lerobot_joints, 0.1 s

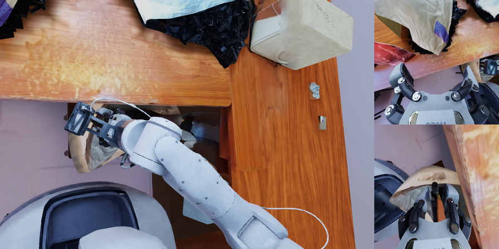R joints -73 -82 40 -81 -83 -16 67, 387 42 250, 29 27 -92, 89 -42 16, 31. L joints 100 -72 -109 -117 57 -23 -63, 452 342 495, 77 -22 -60, -28 -96 0, 126. Camera 308 202 1003, 9 -48 -87, -5 -87 48
{"right_j1.pos": -72.7, "right_j2.pos": -82.4, "right_j3.pos": 39.9, "right_j4.pos": -80.9, "right_j5.pos": -82.5, "right_j6.pos": -16.2, "right_j7.pos": 67.2, "right_grip.pos": 25, "left_j1.pos": 99.6, "left_j2.pos": -72.2, "left_j3.pos": -108.7, "left_j4.pos": -117.0, "left_j5.pos": 56.6, "left_j6.pos": -23.2, "left_j7.pos": -62.7, "left_grip.pos": 100}

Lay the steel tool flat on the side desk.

{"right_j1.pos": -72.5, "right_j2.pos": -82.7, "right_j3.pos": 39.7, "right_j4.pos": -80.0, "right_j5.pos": -82.7, "right_j6.pos": -16.2, "right_j7.pos": 66.6, "right_grip.pos": 0, "left_j1.pos": 99.6, "left_j2.pos": -72.2, "left_j3.pos": -108.7, "left_j4.pos": -117.0, "left_j5.pos": 56.6, "left_j6.pos": -23.2, "left_j7.pos": -62.7, "left_grip.pos": 100}
